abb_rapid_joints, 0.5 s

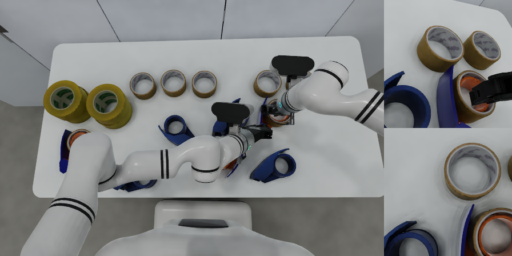R joints 58 80 -139 -75 -108 -69 233, 395 -203 103, 14 1 -99, -8 -100 -2, 16. L joints -62 -118 146 78 -21 -46 -91, 345 -170 115, 40 -55 -73, -26 -84 48, 0. Camera 159 17 849, 24 4 -97, 1 -100 -4
T_ROB_R: MoveAbsJ [57.5,79.9,-139.1,-75.4,-108.4,-69.2,232.8], vmax, fine, tool0;
T_ROB_R: g_MoveTo 16.3;
T_ROB_L: MoveAbsJ [-62.0,-118.2,145.6,78.1,-21.4,-46.1,-90.9], vmax, fine, tool0;
T_ROB_L: g_MoveTo 0.0;

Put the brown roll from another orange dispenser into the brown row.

T_ROB_R: MoveAbsJ [41.3,66.1,-140.4,-99.7,-122.6,-57.9,235.8], vmax, fine, tool0;
T_ROB_R: g_MoveTo 16.5;
